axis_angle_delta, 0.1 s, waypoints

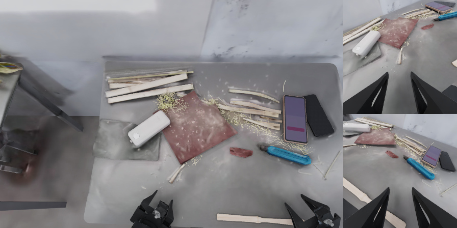R 421 -234 75, 76 33 -57, 47 -88 12, 50. L 416 147 67, 75 -32 -58, -47 -87 -13, 49. Camera 409 103 764, 37 4 -93, 4 -100 -3

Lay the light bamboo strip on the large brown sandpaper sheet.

right position: -1.2 -0.6 0.6; rotation: -0.37 0.33 0.87 17.1; gripper: 4.9
left position: -0.8 -5.0 1.0; rotation: 0.33 0.29 -0.90 17.5; gripper: 5.0
